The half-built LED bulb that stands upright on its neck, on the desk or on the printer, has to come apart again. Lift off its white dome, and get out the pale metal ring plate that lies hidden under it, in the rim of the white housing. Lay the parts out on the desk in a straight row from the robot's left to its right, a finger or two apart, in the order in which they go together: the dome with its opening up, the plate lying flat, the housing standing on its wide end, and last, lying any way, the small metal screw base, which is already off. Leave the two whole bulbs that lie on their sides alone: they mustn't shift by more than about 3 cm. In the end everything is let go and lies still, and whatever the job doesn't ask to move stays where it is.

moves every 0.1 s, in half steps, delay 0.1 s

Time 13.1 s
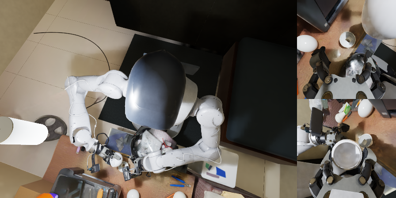C572 R452738230573547450436572473089e392699339 L468754222436574481470498595106e587721249

R455524499488490534490e498494501 L490506501499500492500
R454522495488492534490
R454524495488492534490
R456524494487490534490
R456528496488490534490
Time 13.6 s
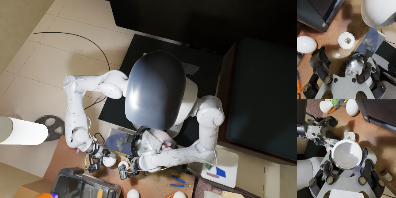C572 R441745230560563450420545460089e391697339 L466754222438576481470500595106e582721247

R456526496488490534490
R456526496488490534490
R461522497492492530490
R474514498495494521490
R480510498493494515490
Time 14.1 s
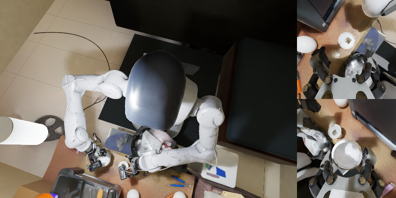C572 R431751229545573449415519451089e391695339 L467755222438576481470500595106e582721247

R482510498493494515490
R484512502496496514490
R487510500498496511490
R490508501497496510490
R494504500498498505490
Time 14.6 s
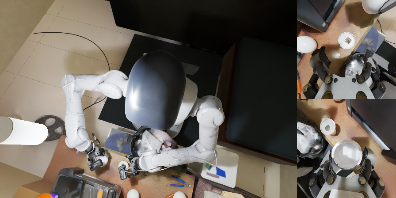C572 R427753228539575447415506447089e390694339 L467755222438576481470500595106e582721247

R494504500498498505490
R492506501498498507490
R492508501499498509490
R494506500498498507490
hold
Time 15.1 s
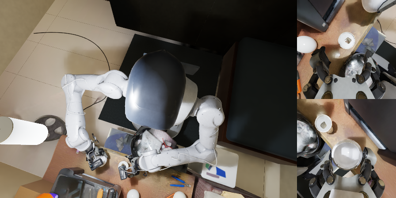C572 R425755228535577446416501446089e390694339 L467755222438576481470500595106e582721247

hold
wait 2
L488514496
L478530493
L467546490499500498487
L460554489499500498487
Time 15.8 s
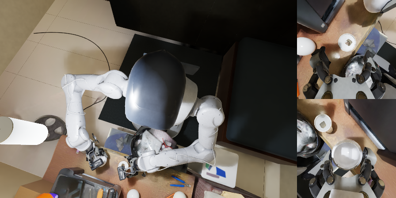C572 R425755228535577446416500446089e390694339 L463760220439577480469500595102e579721247

L471536495500502500491
L479526495
L476528491
L482522496502500499460
L492508501502500499460
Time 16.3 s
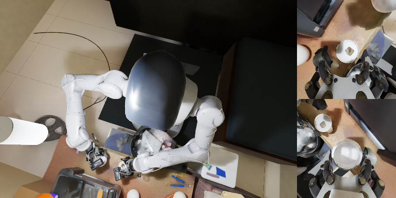C572 R425755228535577446416500446089e390694339 L457768218439577481470500595081e573722248

L498498501500500500469
L498498501500500500476
L498478501500500500476
L498456501498500501476
L511436494505496509490
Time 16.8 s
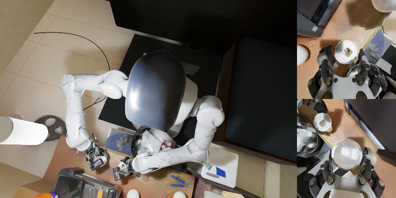C572 R425755228535577446416500446089e390694339 L456765219439577481470500595074e574722248

L528432490513492514490
L530448488513492512490
L538458489517492519490
L550460487524488526490
R517504494 L562460478526484525490
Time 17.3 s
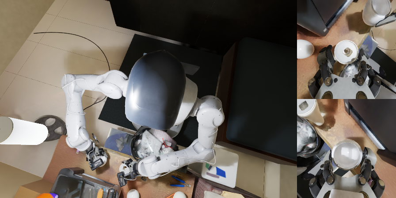C572 R425755228535577446416500446089e391696338 L465752216429569488465480591074e583722250

R536506487 L560458483526486527490
R560508479 L554464485523486524490
R569508474 L548472485519488519490
R575508472 L541472490517490517490
R574508470 L540472488517490517490e527508535
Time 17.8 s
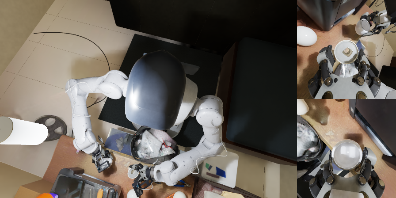C572 R437758224534577446416500446089e394704334 L477743213417555492462455581074e597723257

R577508471 L538474489517490517490e525508536
R577508471 L540474488517490517490
R553502482 L527484493510494511490
R550504480 L526484491510494509490
R557510476 L532476493515492514490
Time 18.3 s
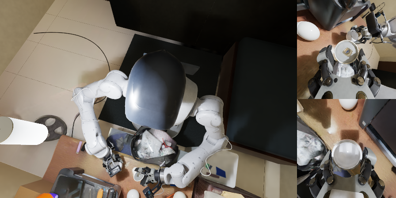C572 R451760218534577446416499446089e401714325 L485737212411545494464440572074e603724264

R575512472e545548459 L540472488517490517490
R550506480e533534474 L527484493510494511490
R553506482 L528482490510492511490
R557512476 L537472489517492517490
R562512478 L538476489516492516490
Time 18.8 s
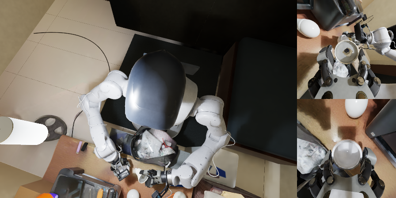C572 R465763213534577446416500446089e408721318 L493730210406533493469426560074e607724269

R547516483 L533482491513492512490
R533522486 L529484492512492511490
R521528493 L517490494506496506490
R509530495 L508496497
R502532499
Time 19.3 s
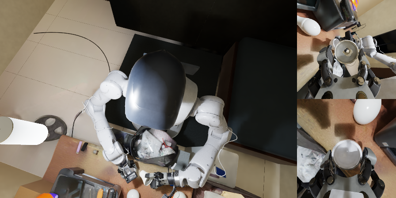C572 R472769210535576446416500446089e413725314 L498727208404527491472420553074e610724273

R503534501
R503520501502500499520
R501508502502500499520
R500500500500500500516
hold
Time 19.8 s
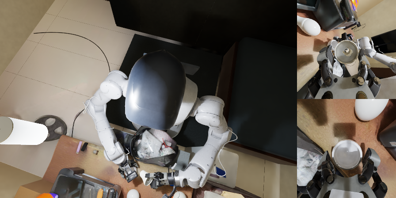C572 R473773210535577446416500446107e413726315 L498727208404527491472420553074e610724273

R493484511
R486470522
R480452528495500498463
R478442533490498497463
R480446533490498497475
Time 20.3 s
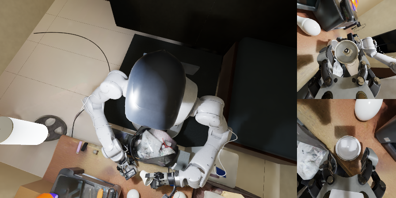C572 R470764216537574444417500444077e410723320 L498727208404527491472420553074e610724273

R495458521481496494493e484488550
R508466512471492489500e490492556
R517476511468490488500
R516478509468490488500
R516478509470490487500
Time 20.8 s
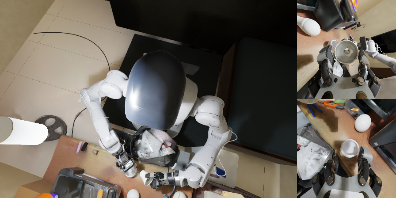C572 R473754218548554431421492439071e406720332 L498727208404527491472420553074e610724273

R515478507468492488500
R515480507468492488500
R515484507470490487500
R515482505470490487500
R515482505468492488500
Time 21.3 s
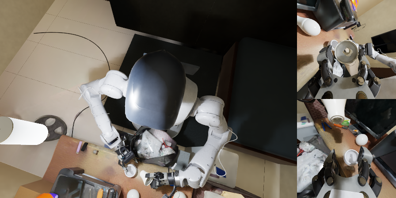C572 R478746220560524424426482436071e406720338 L498727208404527491472420553074e610724273

R519482506468492488500
R521482505470490487500
R518480504470490487500
R515482501473492488500
R510490499482496491500
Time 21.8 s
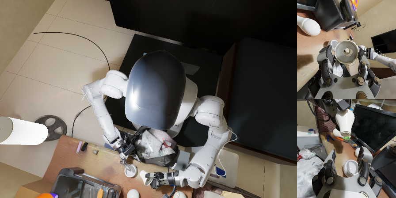C572 R483739222568494427429471436071e409722338 L498727208404527491472420553074e610724273

R509492497485496493500
R508488499483496493500
R508490497485496495500
R506492498490498495500
R505494496492498496500
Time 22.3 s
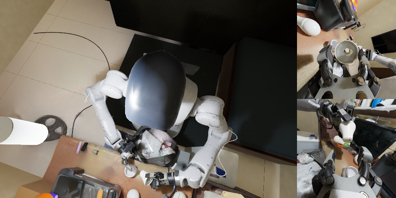C572 R485737222570481431429466438071e412725336 L498727208404527491472420553074e610724273

R506494498490498497500
R506492498488498496500
R504494499490498497500
R501498497
R501500496
